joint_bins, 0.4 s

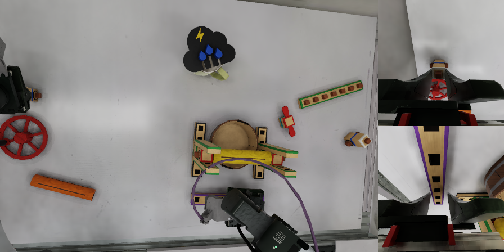R joints 51 106 68 -52 0 -37, 200 -89 26, -1 -1 -100, 100 -3 -1, 48. L joints 25 133 114 -46 14 21, 485 513 60, 47 -1 -88, 2 -100 2, 31. Camera 449 208 702, -5 -17 -98, 4 -99 16

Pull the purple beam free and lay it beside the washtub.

128 128 128 128 128 128 142 128 133 124 121 126 128 58
